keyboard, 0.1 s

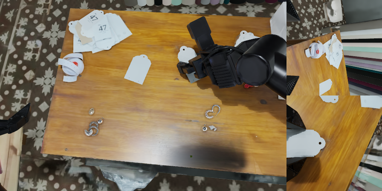R 92 852 391, -22 86 46, 90 0 44, 59. L -394 712 237, 38 56 74, 90 -3 -44, 103. Camera 879, -7 95 31, 100 7 0

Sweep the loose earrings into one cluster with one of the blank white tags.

R> d6 r21 s6 i3 q2 j2 x13
